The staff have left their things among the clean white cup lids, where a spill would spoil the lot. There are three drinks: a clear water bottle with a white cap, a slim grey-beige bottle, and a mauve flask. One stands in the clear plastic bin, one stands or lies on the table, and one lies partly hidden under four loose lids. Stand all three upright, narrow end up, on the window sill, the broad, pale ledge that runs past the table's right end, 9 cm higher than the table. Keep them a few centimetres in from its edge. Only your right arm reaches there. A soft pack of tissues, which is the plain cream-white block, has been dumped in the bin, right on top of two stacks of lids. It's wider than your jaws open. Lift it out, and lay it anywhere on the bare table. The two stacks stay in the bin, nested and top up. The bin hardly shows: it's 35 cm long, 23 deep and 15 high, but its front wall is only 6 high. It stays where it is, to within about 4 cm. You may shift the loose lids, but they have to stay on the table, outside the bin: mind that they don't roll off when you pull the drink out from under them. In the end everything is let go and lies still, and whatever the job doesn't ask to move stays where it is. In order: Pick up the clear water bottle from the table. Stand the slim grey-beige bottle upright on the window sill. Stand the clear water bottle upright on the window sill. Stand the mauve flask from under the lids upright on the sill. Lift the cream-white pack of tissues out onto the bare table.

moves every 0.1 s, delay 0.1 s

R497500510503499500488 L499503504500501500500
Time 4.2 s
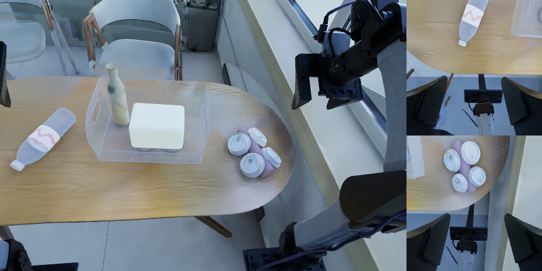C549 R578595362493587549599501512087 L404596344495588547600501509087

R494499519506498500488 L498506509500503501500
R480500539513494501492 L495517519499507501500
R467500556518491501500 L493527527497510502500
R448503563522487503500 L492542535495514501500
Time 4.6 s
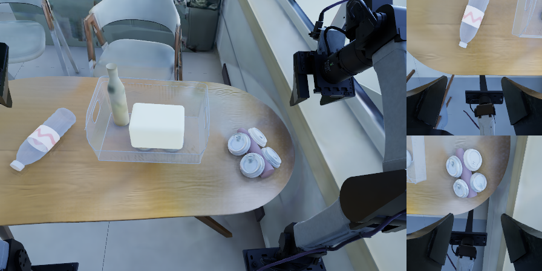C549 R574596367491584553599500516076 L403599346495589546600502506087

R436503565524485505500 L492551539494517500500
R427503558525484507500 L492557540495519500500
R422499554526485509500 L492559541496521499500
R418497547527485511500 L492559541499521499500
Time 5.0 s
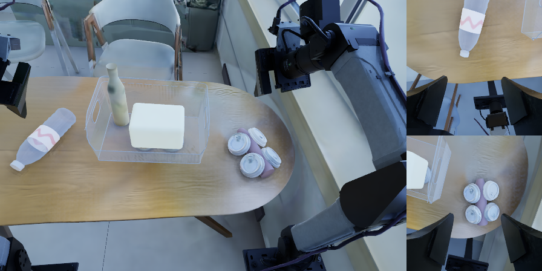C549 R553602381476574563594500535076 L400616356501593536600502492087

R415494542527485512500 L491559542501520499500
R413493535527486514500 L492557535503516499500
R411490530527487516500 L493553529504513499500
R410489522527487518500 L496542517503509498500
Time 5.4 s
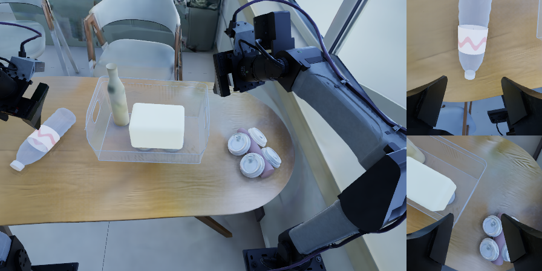C549 R526607387457559568584500554076 L398636365507595531597501475087

R410487518527488519500 L499533510502506498500
R412485512527490521500 L500520505501503498500
R412482509527491523500 L501512503501502497500
R414485507524492523500 L501506503500502497500
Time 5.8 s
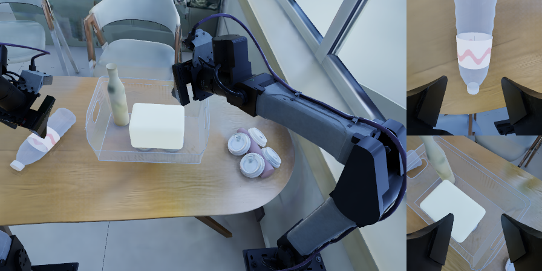C549 R498612387438539568574500568076 L397646367508595531596501471087

R415488506522493523500 L502505501500502497500
R424494514517495518500 L502506499499501497500
R433499520512498514500 L502505499499501497500
R451489526509500511500 L502505499499501497500
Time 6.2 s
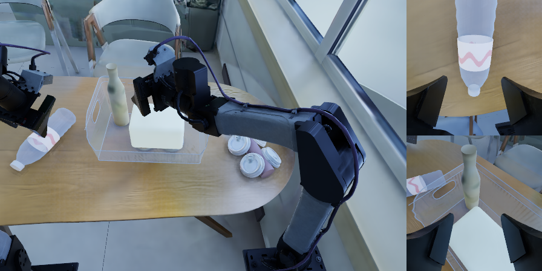C549 R471620386426522564565499576076 L397646368509594532596501470087

R465472528509502512500 L501504498
R481462520509503511500 L501502498
R489464513508502510500
R494474509506502508500
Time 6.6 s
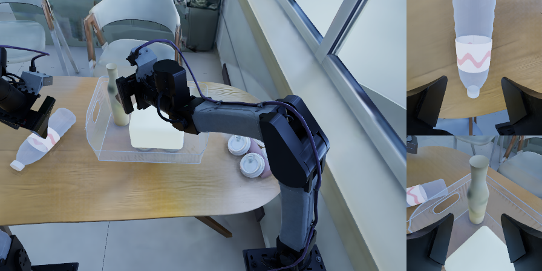C549 R461621392425517564565499576076 L397647368511594532595499470087

R496480508504502506500
R496481508504502506500
R496481507504502506500
R496483506504502505500
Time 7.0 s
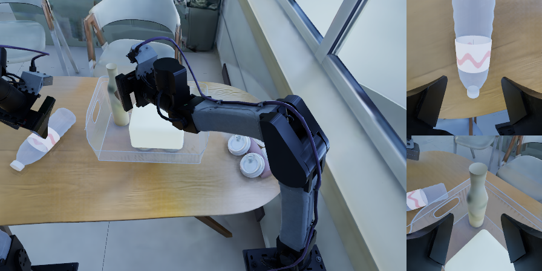C549 R460618393425513565565499576076 L397647368511594532595499470087

R497489504502501503500
R499496503
hold
R500502500
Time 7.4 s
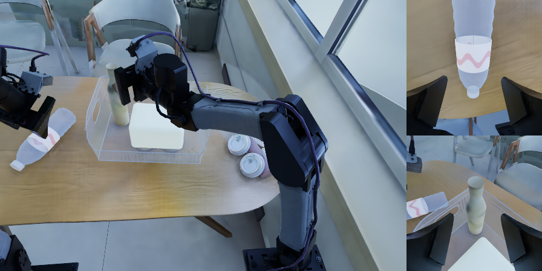C549 R460615394425509566566500575076 L397647368511594532595499470087

R500502499
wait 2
R496503503 L499506502501500501500
R492504507 L498512505
R481506516499500498500 L496522507
R473509523498500498500 L495528510504500502500
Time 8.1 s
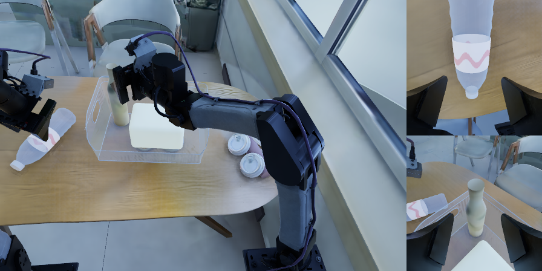C549 R457614396425508566566500575076 L397650367512595530595498470087

R472511524497500497500 L495531509504500502500
R476515521496500496500 L495529509504500502500
R482516515496500496500 L495522512504500502500
R485514513497500496500 L495519512504500502500
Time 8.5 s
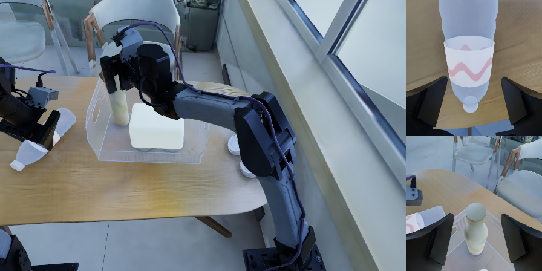C549 R448614404425506566566500575076 L398660366512595529595497470087

R489512509497500496500 L496516509503500502500
R492511506497500497500 L497514506
R496512502497500496500 L497509506
R499512500497500496500 L496504507
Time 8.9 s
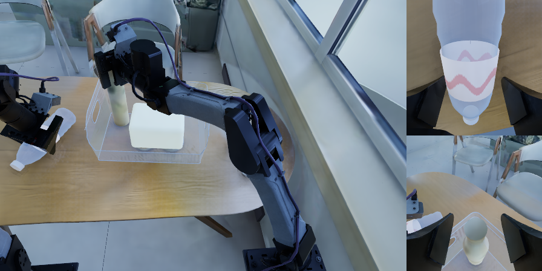C549 R444614408425505566566500575076 L398665366512595529595497470087

R500513499497500496500 L496502507
R500512498497500496500 L496501507
R500512499497500497500 L497502506
R500511498498500497500 L497502505
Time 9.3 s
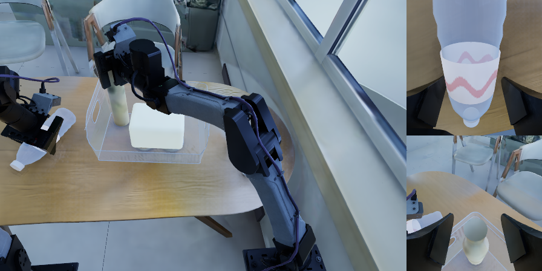C549 R444614408425507566566500575076 L397665367512595530595498470087

R499508499 L497501504
R499504499 L498501503
R499502499 L498500501
hold
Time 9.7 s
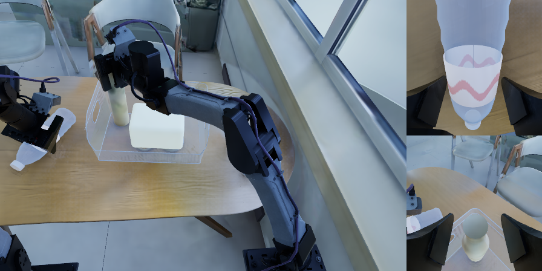C549 R444617408426510566567500575076 L397665368511594532595499469087

R499498499
hold
hold
hold
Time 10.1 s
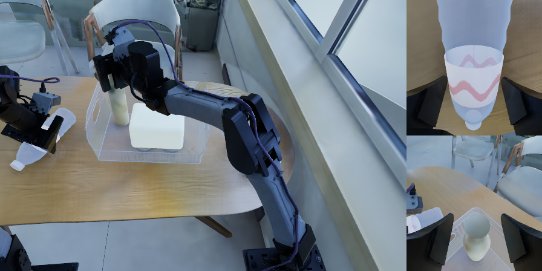C549 R444617407426510566566500575076 L397665368511594532595500470087

R500498500
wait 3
R504494498500500500460 L500500500499500499460
R507490495500500500460 L500500500499500499460
R507489494500500500460 L500500500499500499460
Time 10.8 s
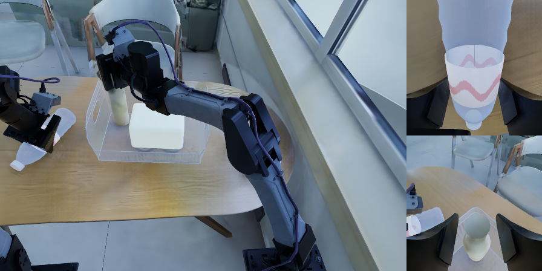C549 R444617407426510566566500575037 L397665368510594532595500470064

R508489494500500500463 L500500500500500499460
R508489494500500500470 L501498499499500499460
R508489494500500500473 L501495498499500499460
R508489494500500500474 L503482492496499498490
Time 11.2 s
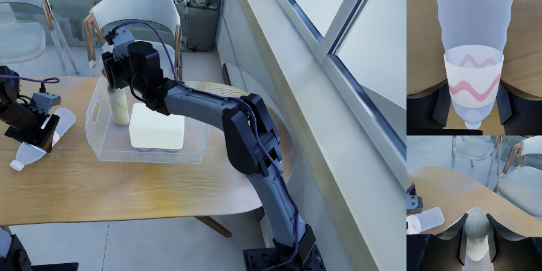C549 R444617407426510566567500575028 L397665368510594532595500470063

R508488494500500500474 L505468487494499497490
R507482495 L512445487495494495490
R505477496499500499490 L517427491499490494490
R504462497 L530416489502484491490
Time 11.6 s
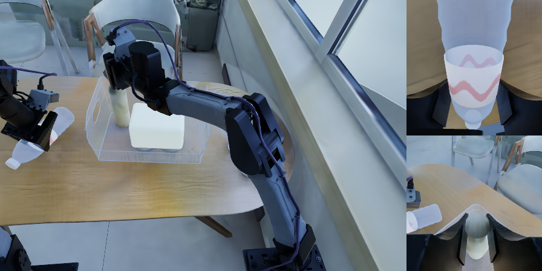C549 R445617406426512566567500575028 L397660366512596526596496471063

R503447498 L541409484504480488490
R502430499 L556410479504477483490
R502416500504500505490 L567416476503476479490
R501409500506500507490 L574425474500474475490
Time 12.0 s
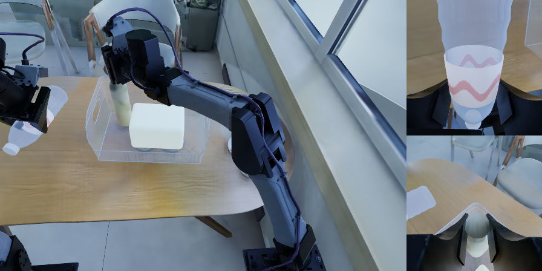C549 R446607405427518565567500575028 L407635364515594532599487492063

R501415501506500507490 L577430472498473472490
R504436500505498505490 L580433472496472468490
R505463501503497501490 L582435472494472466490
R523486505500497495490 L585436472490473463490
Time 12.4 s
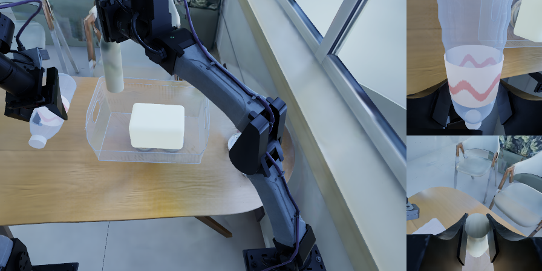C549 R448577404425504566566500575028 L425621359526591533594468514063

R539489509499497493490 L587437473487474461490
R563482517500500494490 L588440473482476460490
R583460518503503497490 L588442473478478460490
R592442515507506501490 L586444475473481461490
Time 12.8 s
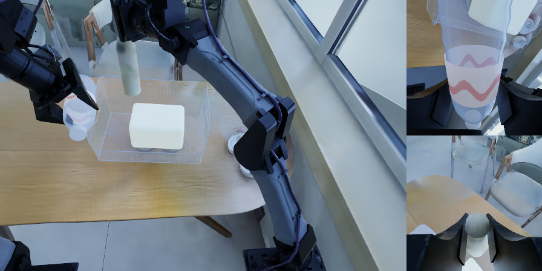C549 R459582408427517566567498574028 L449610354546584528574446541063

R591433511510507504490 L584446476469484461490
R586445510510508504490 L582452480465488464490
R582463513508509502490 L581460483461491465490
R581479519506510502490 L580470489458495469490
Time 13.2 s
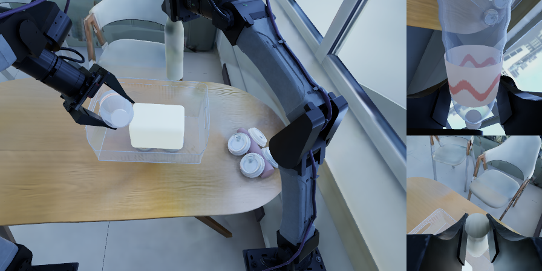C549 R491568415437515576576496564028 L472602348567573512548445568063

R581484523506512502490 L578474490457498471490
R582483523508514502490 L574482490457502475490
R582476521511515503490 L572486489457504477490
R582471518513515504490 L563491488462506481490
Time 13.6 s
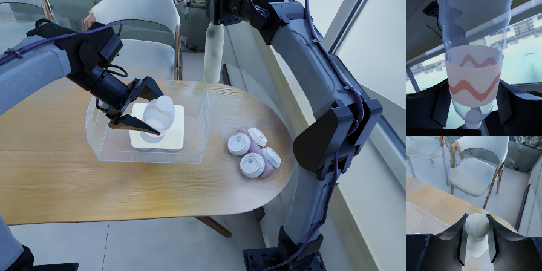C549 R519573423452522585587496550028 L495604346580559485537472588063

R583468516514516504490 L554493487466506484490
R584470515515517503490 L539489488475506487490
R584474514515518503490 L528486489482505489490
R585478512515519503490 L517480490489504490490
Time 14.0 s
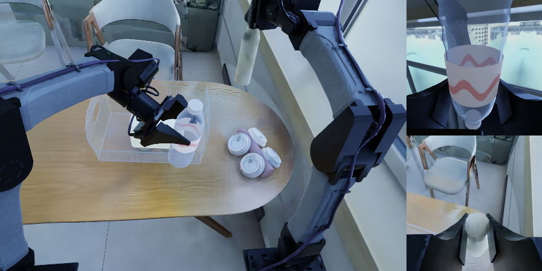C549 R551576430472521594596496529028 L510612344583544465539500592063

R586479511515520502490 L511476491494503491490
R588479508515521502490 L508474491496503491490
R589477505516522502490 L507475492497503491490
R590477500517523502490 L507475491497503491490
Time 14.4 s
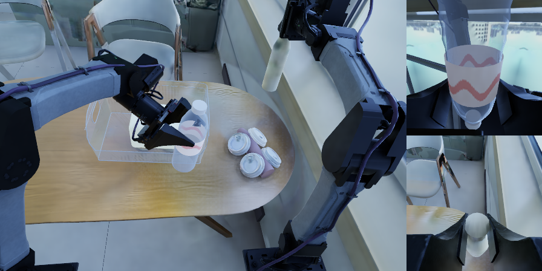C549 R579583433494520598600496507028 L511612344583542464539503592063

R589477497517523501490 L507475492498503491490
R588479493517523500490 L506478492498503492490
R588480491518523500490 L504482494499502494490
R580483489517521499490 L501488496499501496490
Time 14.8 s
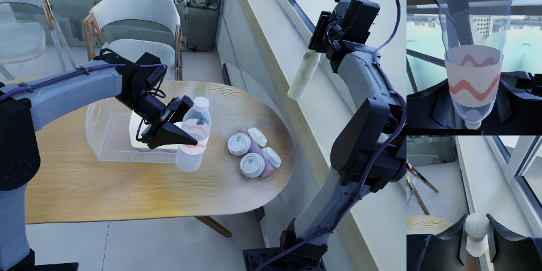C549 R604589432515519597599497485028 L513608343584538461541503591063

R572486489516519499490 L499492498
R549487493515513498490 L499495499
R531489498514508498490 L499496499
R515489503512504498490 L499497499
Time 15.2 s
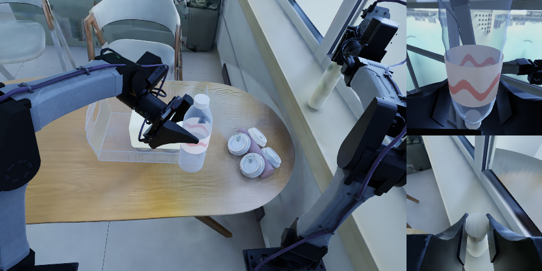C549 R625594427533516593594498467028 L514606342585535460541503591063

R508487505512502498490 L499497499
R508487504511501498490 L499497499
R507490504510501498490 L499497499
R507492503508501499490 L499497499
